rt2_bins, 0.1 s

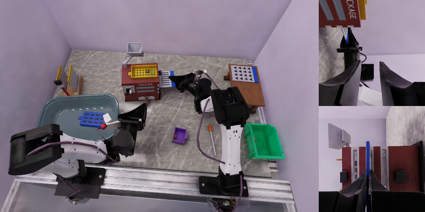R 494 -63 104, 70 71 -1, -1 0 -100, 4. L 257 55 191, 100 -1 0, 0 0 100, 26. Camera -104 -37 849, 49 3 -87, 7 -100 1

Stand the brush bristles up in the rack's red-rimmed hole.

0 127 133 128 128 128 128 255 128 128 128 128 128 128 178
